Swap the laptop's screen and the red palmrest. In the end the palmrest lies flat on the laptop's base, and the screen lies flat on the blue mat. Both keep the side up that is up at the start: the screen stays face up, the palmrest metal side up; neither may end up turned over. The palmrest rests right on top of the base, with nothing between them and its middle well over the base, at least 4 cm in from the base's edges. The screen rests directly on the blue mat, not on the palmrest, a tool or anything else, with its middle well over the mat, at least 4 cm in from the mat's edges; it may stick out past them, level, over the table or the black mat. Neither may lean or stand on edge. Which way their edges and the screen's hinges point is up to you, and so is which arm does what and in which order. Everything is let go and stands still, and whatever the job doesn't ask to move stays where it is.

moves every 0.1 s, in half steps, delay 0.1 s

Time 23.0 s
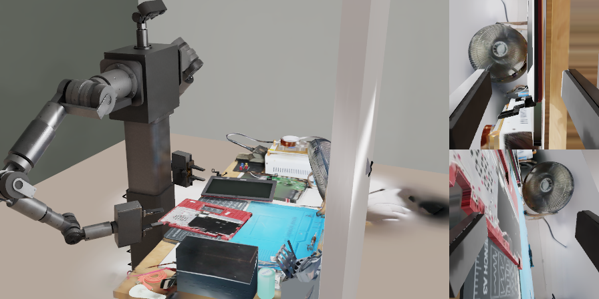C520 R443709639585501552507401491051e338646569 L478712745581499442500600499039e421674859

R467540520486484490500
R487518511494492496500e496514514
R497506503e493508511
hold
hold
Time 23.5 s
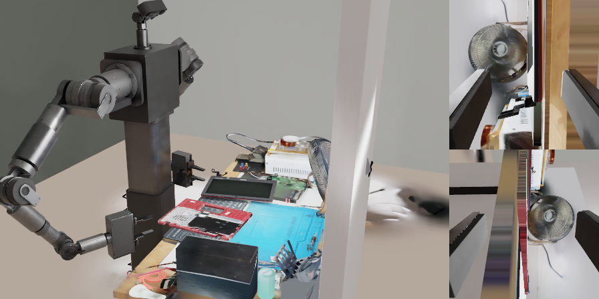C520 R436716643579501562500400501051e340650570 L478712745581499442500600499039e421674859

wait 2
R510502509 L510502492
R519506519 L520506484
R526504525 L531504479
R531500527e496526529 L536500476
R535498526e494526532 L536498476
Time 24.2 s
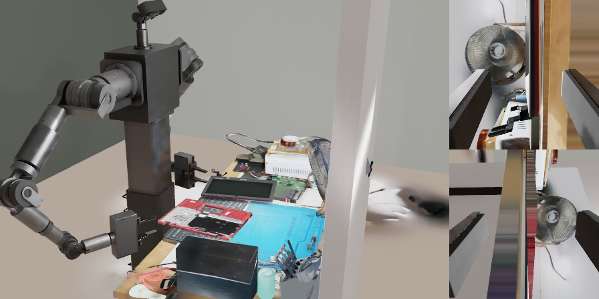C520 R440717646578501562501400501051e340653572 L481713742581500441500600499039e422675857

R532500525 L534498477
R529498522 L531498479
R524498521 L527498482
R515498512502500499460 L516498490502500499461
R506498504502500499460 L506498498502500499461
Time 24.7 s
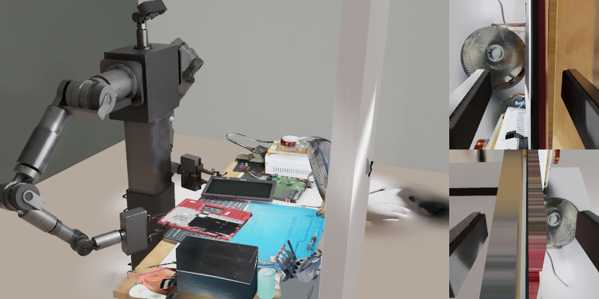C520 R447718652579501562501400501041e341657577 L488713737581500441500600500029e425678853

R500500500500500500468 L500500500500500500481
R500500500500500500484 L500500500500500500493
R500500500500500500494 L500500500500500500493
R500500500500500500494 L500500500500500500493
R500500500500500500494
R499488498 L500482500
R499476496 L500466500
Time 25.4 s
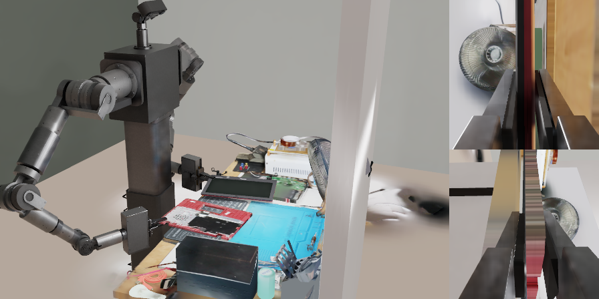C520 R447717652579501562500400500007e341657577 L489712736581501441500600500008e424678853

R498454488 L498440501
R498436482 L498420501
R497418473 L499430503
R497406467 L499450503
R498408465 L498476501
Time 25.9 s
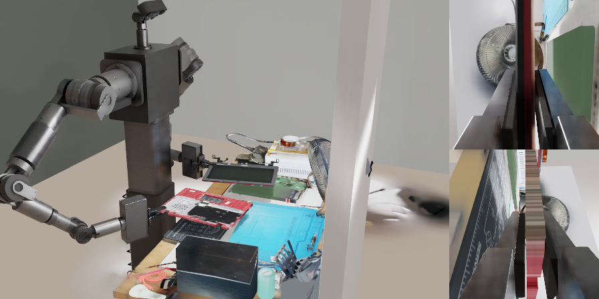C520 R447702648579501562501400500007e337648571 L490697736581500442500600500008e420675857

R497416467 L498494501
R498440477 Le483494495
R497462486 Le483494493
R499482492
R499494498
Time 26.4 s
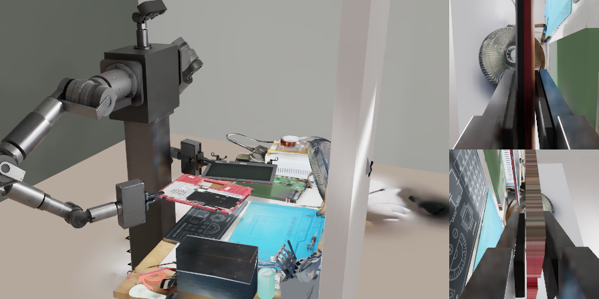C520 R447686643579501562501400500007e334635564 L489695737581501441499600500008e417673857

hold
hold
hold
hold
hold
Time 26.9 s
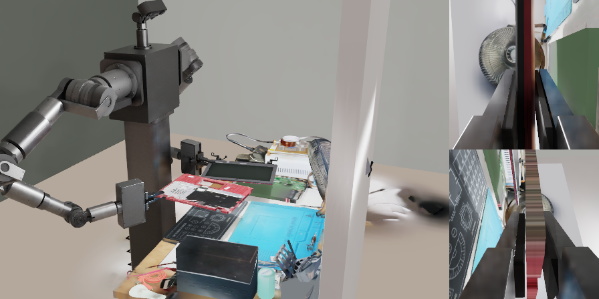C520 R447686642579501562501400500007e334634564 L489695736581501441500600500008e417673857

hold
L509500484500504500493
L520500465501508502493
L538498429501518504493
L553498398501526504493
L566492387501528504493
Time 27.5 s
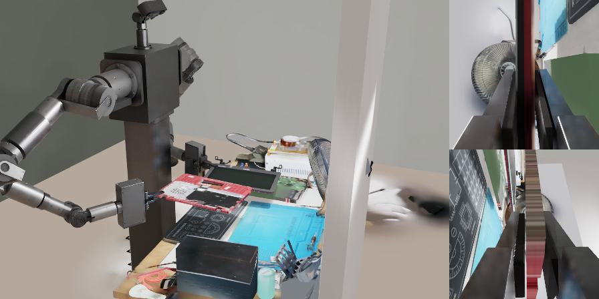C520 R447686642579501562501400501007e334634564 L493697725574504433496600502008e422677853

L570492382501528504493
L572490379501528504493
L572490379501528504493
L572488381500528506493e548532385
L574488380500528506493e494514334
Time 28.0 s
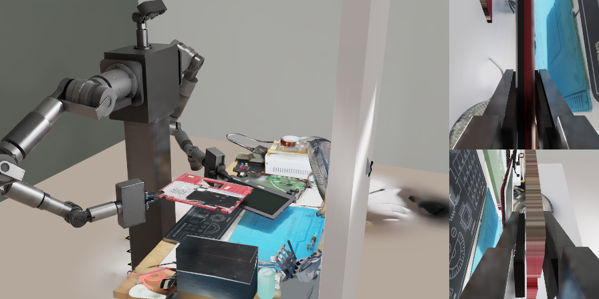C520 R447686642579501562501400501007e334634564 L508697694552510415492599508008e435687832

L559492403499520509493
L561502432504508511493
L537508459506504511493e528500441
L524514483508500510493e522502473
L507516495508502504493
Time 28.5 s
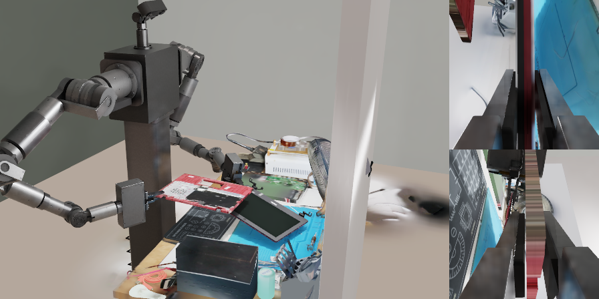C520 R447686642579501562501400501007e334634564 L519699675537518409485598513008e436688804

L504512499504500505493
L502504499501500504514
L502498499500498500511e512504509
Le513504512
hold
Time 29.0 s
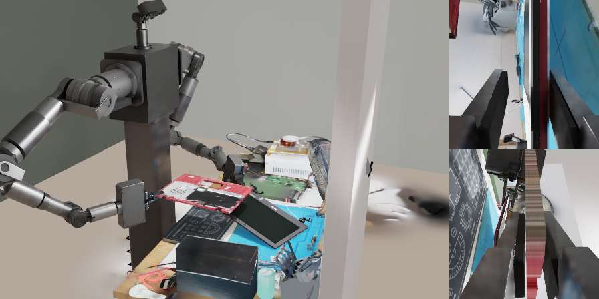C520 R447686642579501562501400501007e334634564 L520701675537521410482597515020e437688802

hold
hold
L502502499504502501515
L501504497510502499515
L504504499510500499520
